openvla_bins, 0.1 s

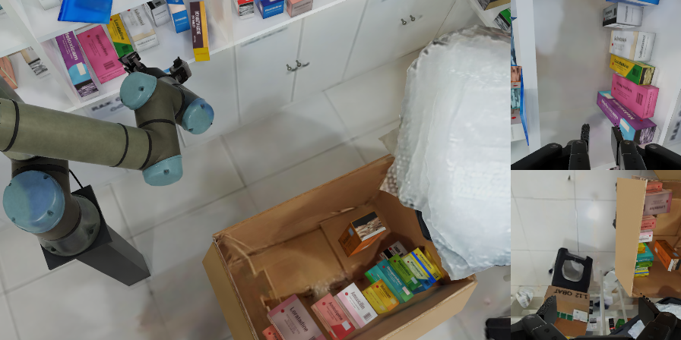R 201 439 609, 44 12 89, -45 -83 33, 88. L -320 -264 1189, -64 -49 59, 23 61 76, 26. Camera 1853, 0 -35 -93

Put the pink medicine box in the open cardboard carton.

128 128 128 128 128 128 255 123 131 139 115 139 127 73
